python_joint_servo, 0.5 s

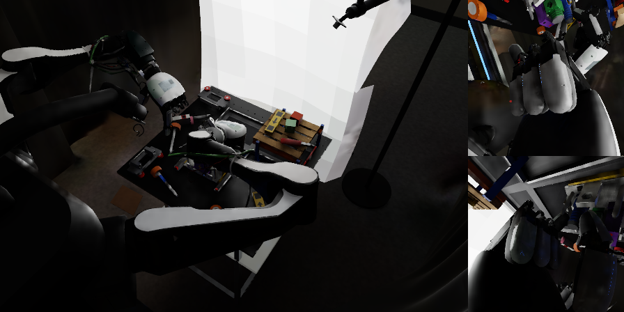R joints -18 -79 46 -78 -64 31, 405 -27 62, 0 47 -88, -100 5 3, 17, tips 37 92 68, 37 50 73, 23 74 6, 39 72 -7, 54 70 -19. L joints 8 -64 92 -66 84 144, 364 173 133, -77 4 -64, 0 -100 -7, 75, tips 32 -124 77, 34 -24 81, 19 -74 13, 34 -73 -1, 49 -73 -14. Camera -164 -429 899, 55 34 -77, 53 -85 0
right.servo_j([-0.319, -1.385, 0.806, -1.356, -1.126, 0.542])
right.gripper.move(0.017)
right.move_thumb(0.037, 0.092, 0.068)
right.move_index(0.037, 0.050, 0.073)
right.move_middle(0.023, 0.074, 0.006)
right.move_ring(0.039, 0.072, -0.007)
right.move_little(0.054, 0.070, -0.019)
left.servo_j([0.144, -1.109, 1.604, -1.154, 1.463, 2.506])
left.gripper.move(0.075)
left.move_thumb(0.032, -0.124, 0.077)
left.move_index(0.034, -0.024, 0.081)
left.move_middle(0.019, -0.074, 0.013)
left.move_ring(0.034, -0.073, -0.001)
left.move_little(0.049, -0.073, -0.014)

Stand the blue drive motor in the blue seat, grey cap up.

right.servo_j([-0.327, -1.390, 0.810, -1.374, -1.129, 0.555])
right.gripper.move(0.000)
right.move_thumb(0.037, 0.092, 0.069)
right.move_index(0.037, 0.049, 0.073)
left.gripper.move(0.081)
left.move_thumb(0.032, -0.123, 0.077)
left.move_index(0.034, -0.025, 0.081)
left.move_little(0.048, -0.073, -0.014)
